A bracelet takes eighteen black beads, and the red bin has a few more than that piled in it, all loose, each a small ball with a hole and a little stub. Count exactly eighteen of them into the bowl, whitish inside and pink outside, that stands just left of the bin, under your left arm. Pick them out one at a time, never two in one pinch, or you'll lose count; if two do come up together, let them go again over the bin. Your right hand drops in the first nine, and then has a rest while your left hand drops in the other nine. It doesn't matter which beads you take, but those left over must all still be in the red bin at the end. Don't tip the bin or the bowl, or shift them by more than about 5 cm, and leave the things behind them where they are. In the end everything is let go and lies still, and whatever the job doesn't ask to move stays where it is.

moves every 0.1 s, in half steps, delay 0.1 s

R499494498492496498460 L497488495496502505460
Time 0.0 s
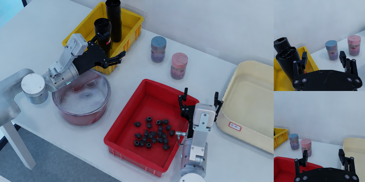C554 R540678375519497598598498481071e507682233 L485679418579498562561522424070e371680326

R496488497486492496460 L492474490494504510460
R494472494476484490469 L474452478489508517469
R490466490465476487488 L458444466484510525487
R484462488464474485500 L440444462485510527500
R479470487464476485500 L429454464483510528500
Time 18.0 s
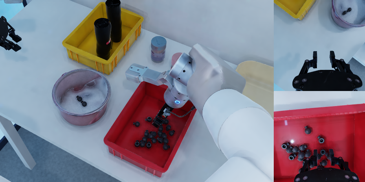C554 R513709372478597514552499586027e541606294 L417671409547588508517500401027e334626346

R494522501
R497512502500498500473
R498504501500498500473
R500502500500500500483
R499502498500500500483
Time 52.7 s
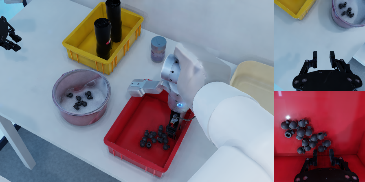C554 R525711363502600500544499590028e538602297 L417671409547588508517500401027e334626346

R497510499501500502473
R499502503501500502473
R499500503500500500483
R498500501500500500482
R497502499500498500482
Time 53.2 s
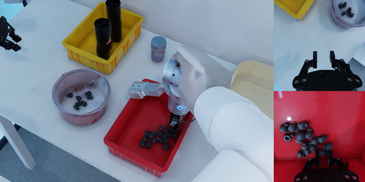C554 R524713363501600500545500589018e538605296 L417671409547588508517500401027e334626346

R497484499
R498464501
R502426503
R503400505e511454475
R504412507e509462479
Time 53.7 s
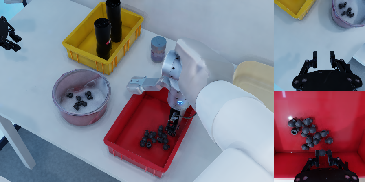C554 R524701362501600498544501590018e539600294 L417671409547588508517500401027e334626346

R501440506
R501472502
R502488503
hold
hold
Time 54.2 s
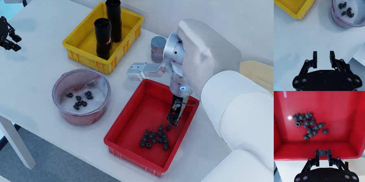C554 R524693363501600500544500590018e539595292 L417671409547588508517500401027e334626346

R482494508501502502490
R462488514503504505490
R427480529508504510490
R402476538509504511490
R386478543508504514490
R385480543508504514490
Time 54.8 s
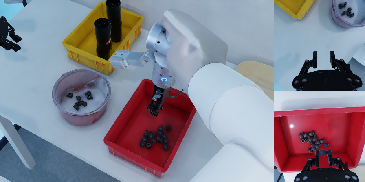C554 R506688370492600505549499587018e536596296 L417671409547588508517500401027e334626346

R386486543508506514490
R383490544508506514490
R384504542508504514490
R383512540508504514490
R388534537508506514490
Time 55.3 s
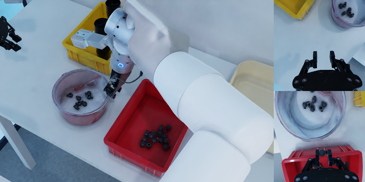C554 R477686382481597514554498584018e528604305 L417671409547588508517500401027e334626346

R390552536508506514490
R411574524504504516490
R429584516504504516490
R459568509503506510514
R474548498501502506510
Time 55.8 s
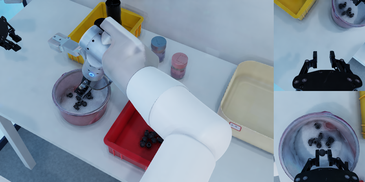C554 R459701389472594521558499581019e520618310 L417671409547588508517500401027e334626346

R488522500500500504507
R496508500
hold
hold
hold
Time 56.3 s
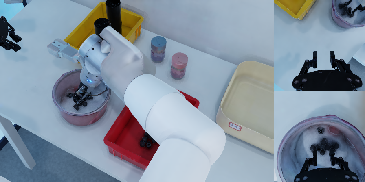C554 R457705389470593522559500581028e520621310 L417671409547588508517500401027e334626346

hold
R507482496501502497500
R515462494
R543428490499506498500
R570408482497508495500
R598420475499508494500
R612444467498508497500
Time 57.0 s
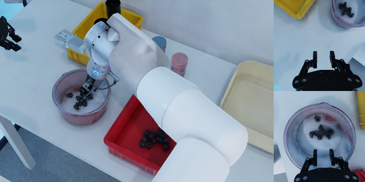C554 R466692385473594520562500579028e527614306 L417671409547588508517500401027e334626346

R625480461497510495500
R629504460496512493500
R623528457495510496500e553480443
R622542460497510495500e545488445
R611552461496510493500
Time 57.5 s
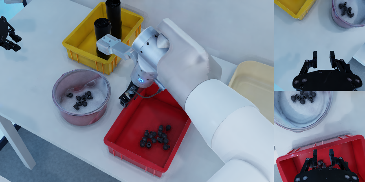C554 R496691375478596520568500574028e542608293 L417671409547588508517500401027e334626346

R597558464495508496500
R562550472496506497500
R542536481496506497500
R517516493
R507506496
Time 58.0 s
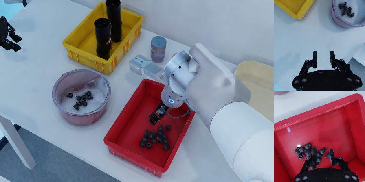C554 R513701369483597518571500570028e547610286 L417671409547588508517500401027e334626346

hold
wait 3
R492524507500492500500
R483546514500484500500
R482552508498490501500
R487544505
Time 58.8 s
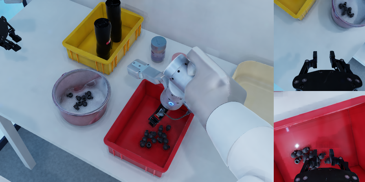C554 R511708371481597517567500574028e546612288 L417671409547588508517500401027e334626346

R502528499
R509516491
R521506484
R525502479
R516500487502500499473
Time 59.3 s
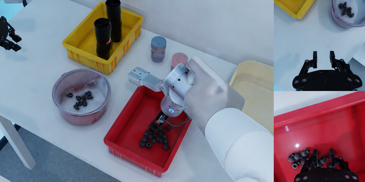C554 R513712368481597517567500574028e546615289 L417671409547588508517500401027e334626346

R507498496502500499473
R501498502500498500483
R502496503500500500483
R502496503500500500483
R503480498
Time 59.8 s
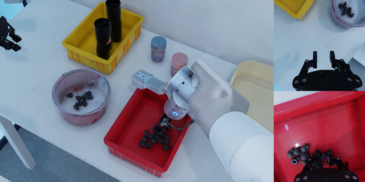C554 R514713367481597517567500575018e547614287 L417671409547588508517500401027e334626346

R506462494
R516430491
R522404486
R520416491e517466468
R514438497e511480475
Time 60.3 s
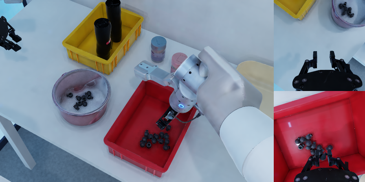C554 R517699364481597516566501575018e549607282 L417671409547588508517500401027e334626346

R503472498
R504488503
hold
hold
R482498508
R464496518503500501490
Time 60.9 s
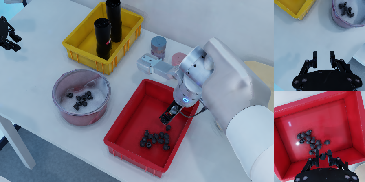C554 R518693364481597517567500575018e550605281 L417671409547588508517500401027e334626346

R426490532506498506490
R399486540507500508490
R386482545508498510490
R384482546506496510490
R387486547506498510490
